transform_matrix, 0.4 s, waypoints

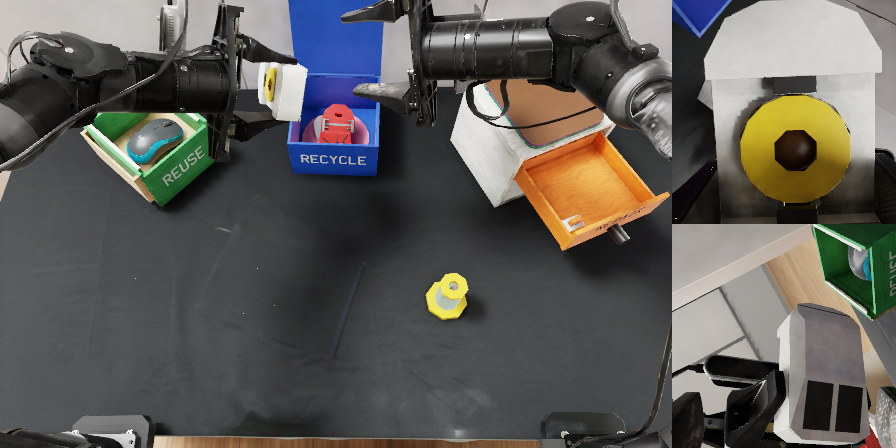R 419 -19 301, 29 91 -30, -46 -14 -87, 76. L 397 75 273, 38 -77 -51, 62 -20 76, 60. Camera -1 -5 718, 44 3 -90, 0 -100 -3
right matrix: 0.836 -0.464 0.294 0.419 -0.398 -0.143 0.906 -0.019 -0.378 -0.874 -0.304 0.301; gripper: 0.076
left matrix: 0.688 0.617 0.383 0.397 0.606 -0.197 -0.771 0.075 -0.400 0.762 -0.509 0.273; gripper: 0.060

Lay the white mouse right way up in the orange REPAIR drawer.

right matrix: 0.796 -0.564 0.220 0.422 -0.308 -0.065 0.949 -0.007 -0.521 -0.823 -0.225 0.303
left matrix: 0.682 0.614 0.397 0.403 0.545 -0.066 -0.836 0.065 -0.487 0.787 -0.380 0.302; gripper: 0.049
